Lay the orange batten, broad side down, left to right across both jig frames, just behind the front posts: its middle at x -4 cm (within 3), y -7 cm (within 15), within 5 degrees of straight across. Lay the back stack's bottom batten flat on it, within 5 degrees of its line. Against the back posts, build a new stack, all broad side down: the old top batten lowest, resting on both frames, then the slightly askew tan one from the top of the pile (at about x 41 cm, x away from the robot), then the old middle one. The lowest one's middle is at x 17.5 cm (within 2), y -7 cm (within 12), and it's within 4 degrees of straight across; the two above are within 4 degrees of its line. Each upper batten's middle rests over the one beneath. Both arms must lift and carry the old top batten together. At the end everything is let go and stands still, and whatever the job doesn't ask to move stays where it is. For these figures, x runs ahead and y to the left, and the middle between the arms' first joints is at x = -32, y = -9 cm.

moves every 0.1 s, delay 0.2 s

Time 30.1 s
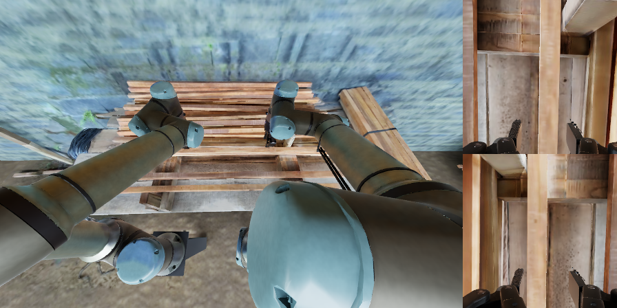C560 R548656358500600500502500400048 L445656356500600500498500600049

R499500500
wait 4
R500504500 L500506500
R500509500 L500510500
R500515500 L500515500
R500516499 L500515500
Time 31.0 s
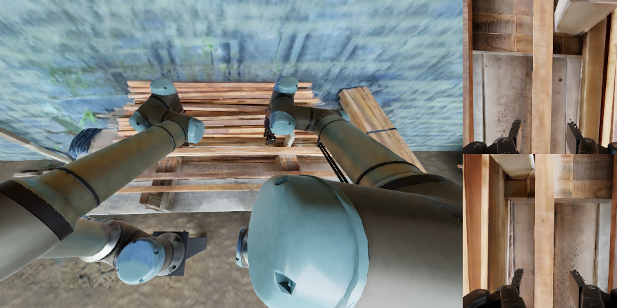C560 R547655361500600500502500400048 L445656358500600500498500600049

R500517499 L500516500
R500516499 L500515500
R500517499 L500515500
R500516499 L500515500
R500517499 L500515501
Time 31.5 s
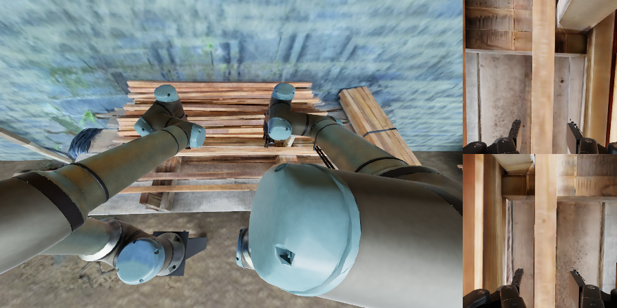C560 R547662361500600500502500400048 L445663358500600500498500600049

R500516499 L500515501
R500517498 L500516500
R500516498 L500516500
R500517499 L500516500
R500516499 L500515500
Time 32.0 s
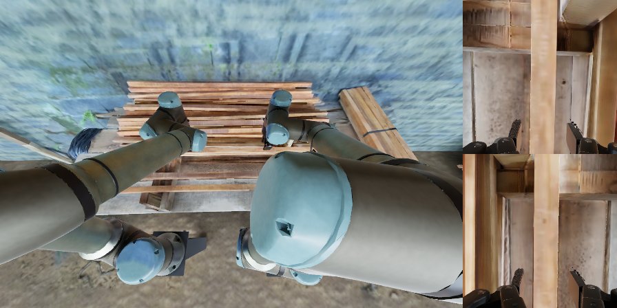C560 R547669360500600500502500400048 L445670358500600500498500600049

R500511499 L500510500
R500510499 L500509500
R501510500 L500509500
R500510499 L500508500
R500506499 L500505500
